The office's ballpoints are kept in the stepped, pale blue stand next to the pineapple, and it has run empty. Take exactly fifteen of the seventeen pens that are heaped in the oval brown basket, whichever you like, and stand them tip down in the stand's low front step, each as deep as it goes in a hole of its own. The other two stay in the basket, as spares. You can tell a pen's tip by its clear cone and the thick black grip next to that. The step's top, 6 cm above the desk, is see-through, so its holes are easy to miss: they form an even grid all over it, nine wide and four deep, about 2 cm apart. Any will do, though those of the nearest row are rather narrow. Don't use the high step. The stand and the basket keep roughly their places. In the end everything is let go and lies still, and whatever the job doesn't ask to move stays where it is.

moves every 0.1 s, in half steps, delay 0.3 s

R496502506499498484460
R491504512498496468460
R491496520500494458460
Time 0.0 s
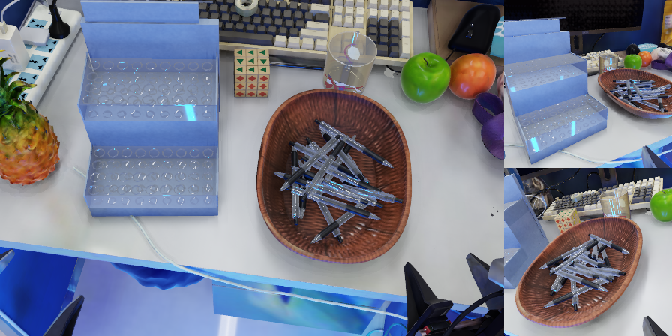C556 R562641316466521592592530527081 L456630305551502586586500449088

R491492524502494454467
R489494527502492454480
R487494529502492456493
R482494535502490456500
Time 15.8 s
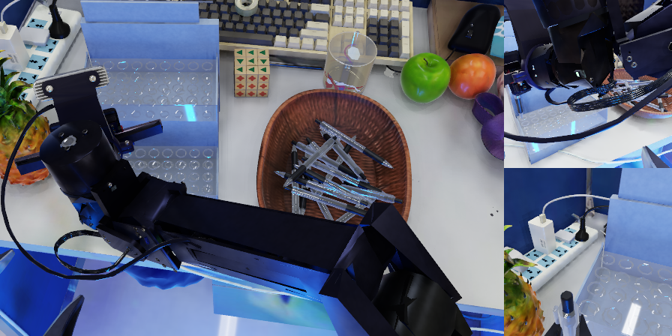C556 R454635365464526590593500537009 L456630305551502586586500449088

R500538502
R502530502
R502518502
R500510502
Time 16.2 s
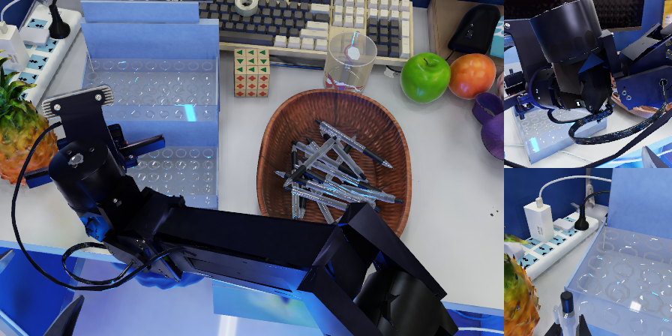C556 R454644365464526590593500537009 L456630305551502586586500449088

R500506502500498498514
R500506500498498498513
R500504500498498498510
R502504502
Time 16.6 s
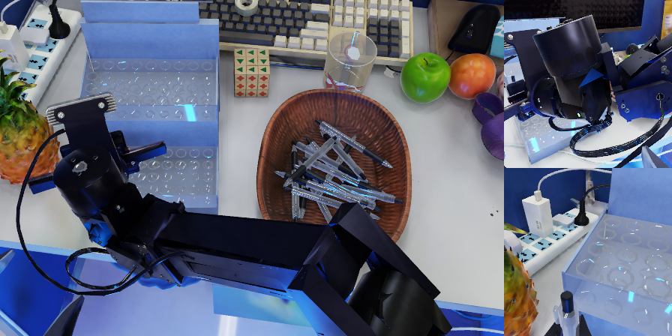C556 R454646365464526590593500537011 L456630305551502586586500449088

hold
hold
hold
R506498490
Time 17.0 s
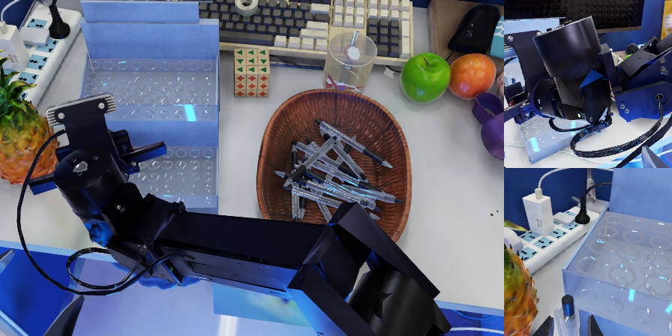C556 R454646365464526589593500538021 L456630305551502586586500449088

R513494483
R525486477490502507500
R535478474479504513500
R555482479471506517500
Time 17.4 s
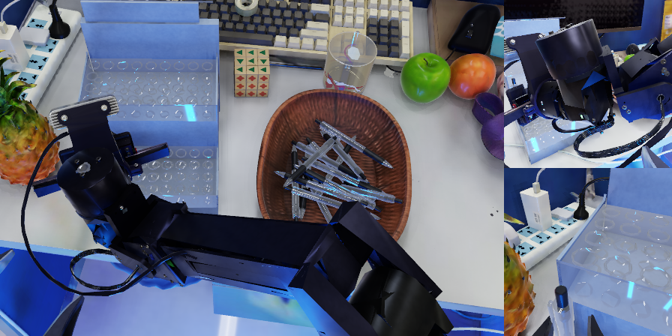C556 R455648364464529589592498538021 L456630305551502586586500449088

R569492483467506514500
R557500489473504511500
R558502493476506509500
R565504491474506509500
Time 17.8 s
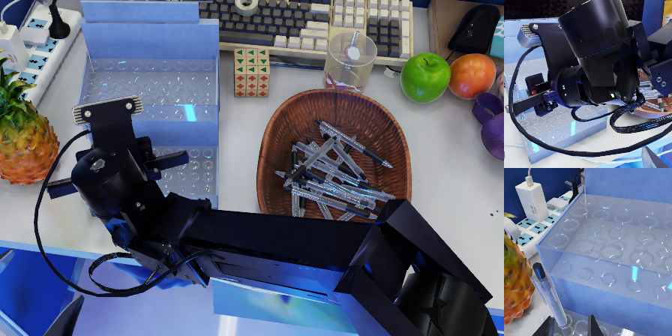C556 R464644359464539584593511535021 L456630305551502586586500449088

R570502494473506511500
R572500498473508511500
R574504498474508509500
R572506500474508509500
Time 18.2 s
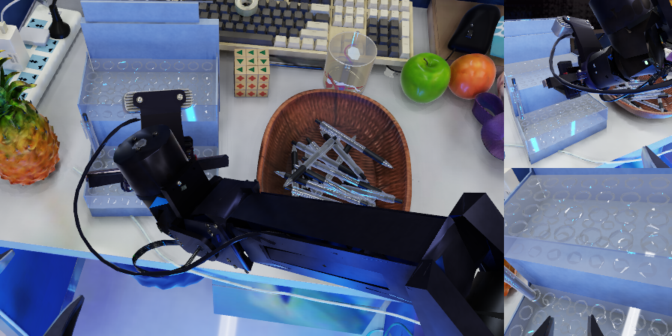C556 R479644359465552578593523527021 L456630305551502586586500449088

R572508502474508509500
R574510502472508507500
R572510502472508507500
R572510504472510507500
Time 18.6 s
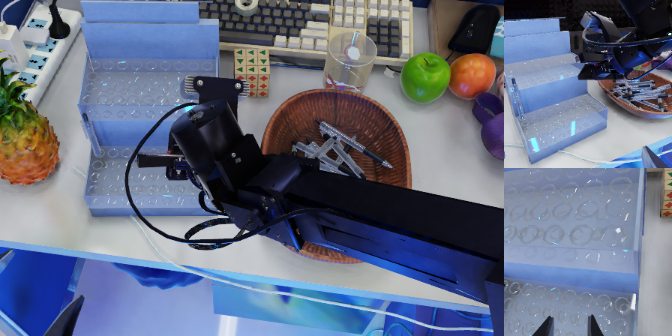C556 R491644360466561572593531519021 L456630305551502586586500449088

R572512506472510507500
R564512505474510505500
R562508507472512505500
R566508509466514506500
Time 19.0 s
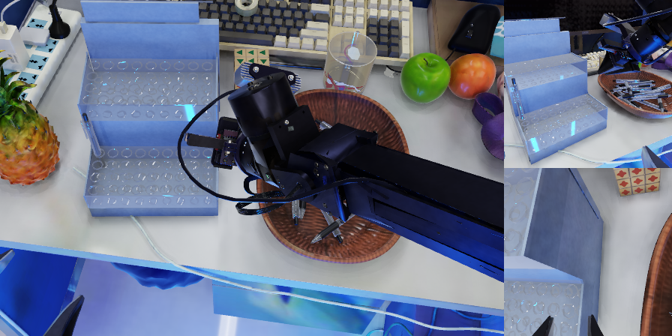C556 R506646361467571562593537506021 L456630305551502586586500449088

R546508504476510505500
R542516504474512503500
R542520506466514502500
R550518511460520502500
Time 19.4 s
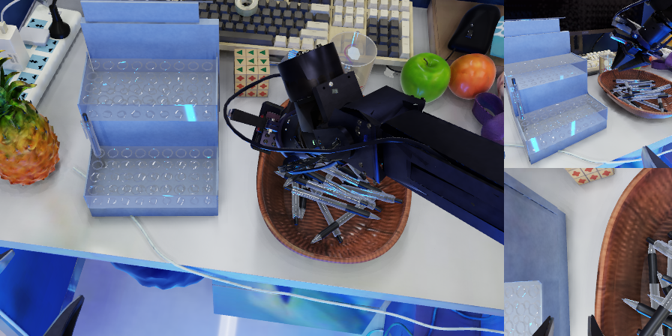C556 R518646364470579553591540491021 L456630305551502586586500449088

R552520507460522500500
R540522500460522498500
R532520500460520498500
R520516495472514499500
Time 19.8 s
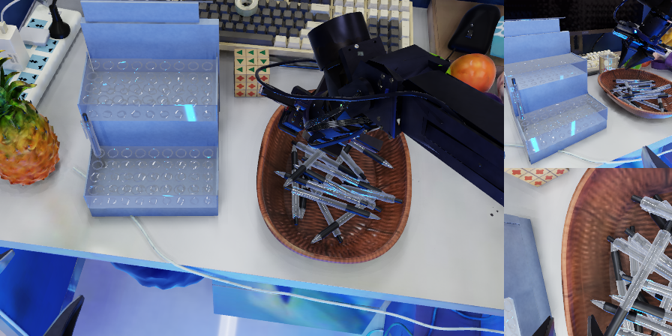C556 R526648367474588539588538473021 L456630305551502586586500449088

R518514493472514499500
R516510497470516496500
R516512495474514497500
R518514491474516495500
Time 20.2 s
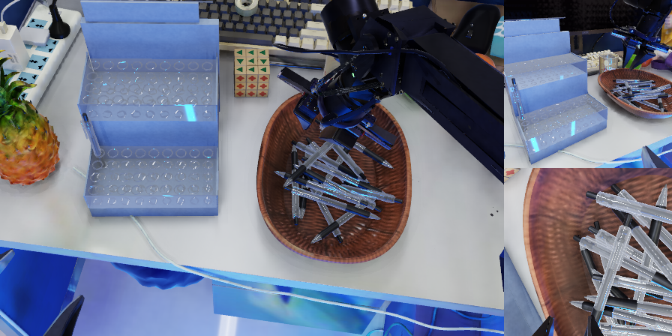C556 R530650369478595523584531456021 L456630305551502586586500449088

R516510497472518495500
R514512495472516495500
R517514489476512495500
R516512491480510495500
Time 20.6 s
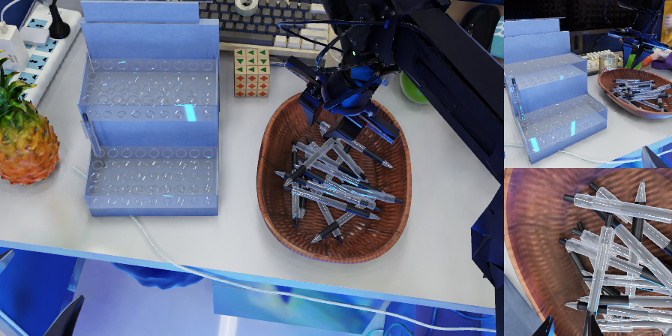C556 R533651371482598512580522444021 L456630305551502586586500449088

R510508493486506497500
R506508490490504497500
R503504490494502500500
R502504492
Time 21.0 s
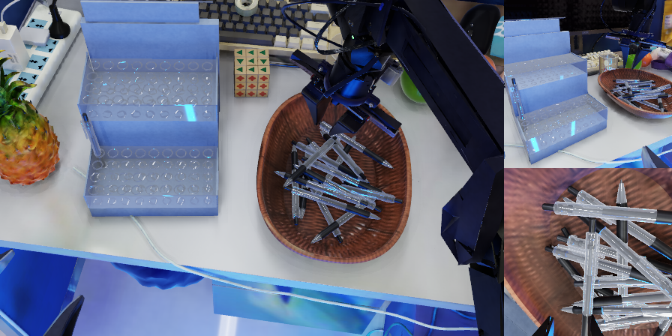C556 R535652371484599505577515438021 L456630305551502586586500449088

R502504492
R502502494
R502502494
R502502496
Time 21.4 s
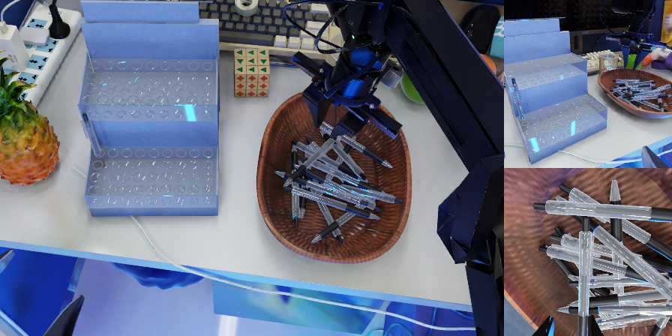C556 R535653371484599503577515437021 L456630305551502586586500449088

hold
hold
hold
hold
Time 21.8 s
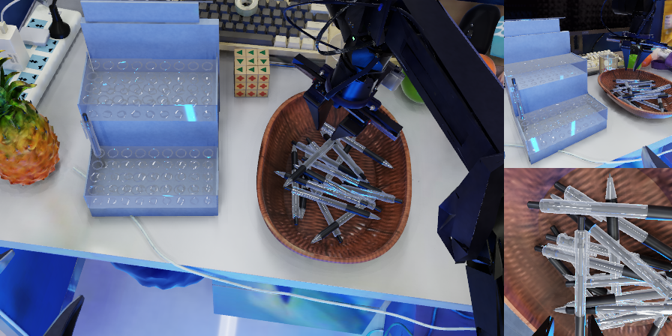C556 R535653370484599502576514437021 L456630305551502586586500449088

R508508508
R515520517
R513542521500500502500
R511558523498500504500
R501558516
R494552508
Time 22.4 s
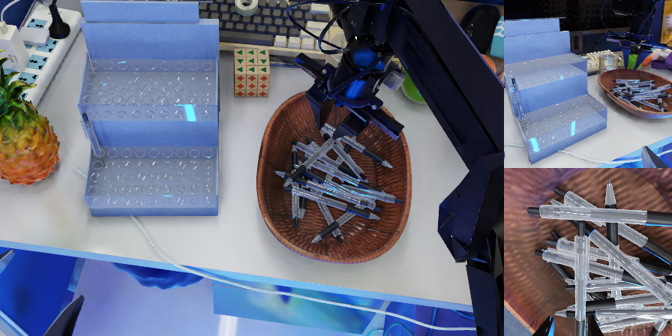C556 R538657373483599502575514436021 L456630305551502586586500449088

R490538505
R490530505
R492526502
R494524500
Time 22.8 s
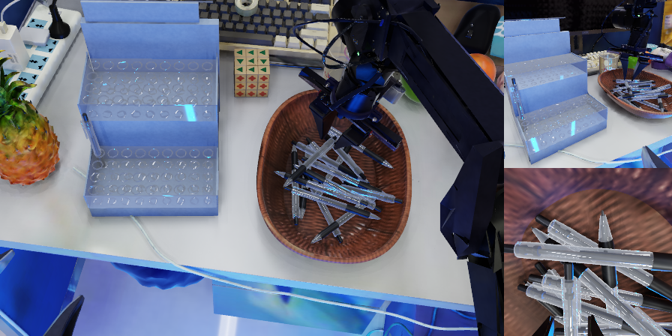C556 R538665374482598501575514435021 L456630305551502586586500449088

R496516502
R496512502
R496510500
R496508500
